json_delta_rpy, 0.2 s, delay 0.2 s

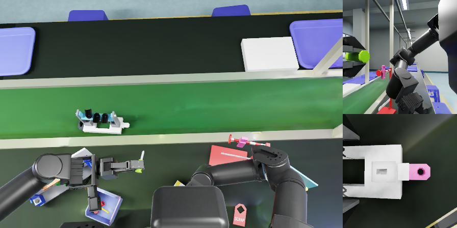R 175 -45 -5, 1 1 -100, -82 57 0, 98. L 255 144 377, 12 -99 0, 0 0 -100, 15. Camera 76 23 1252, 38 2 -92, 1 -100 -2

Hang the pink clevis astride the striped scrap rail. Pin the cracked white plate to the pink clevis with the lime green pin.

{"right": {"rotation": {"roll": -0.1, "pitch": -0.2, "yaw": 0.0}, "grip": 0.53}, "left": {"grip": 0.00}}
